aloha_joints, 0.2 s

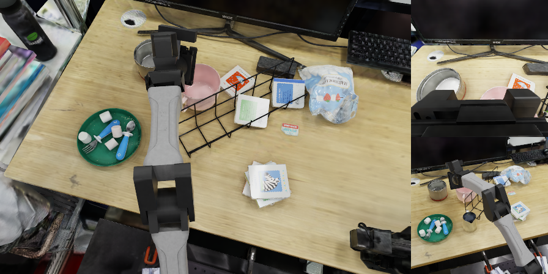R joints 19 146 134 -26 13 11, 628 188 83, 80 4 -60, 4 -100 -1, 37. Camera 151 -7 753, 40 11 -91, 26 -97 0
[0.339, 2.545, 2.347, -0.462, 0.234, 0.184, 0.49]

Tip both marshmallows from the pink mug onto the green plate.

[0.350, 2.382, 2.225, -0.394, 0.265, 0.156, 0.49]
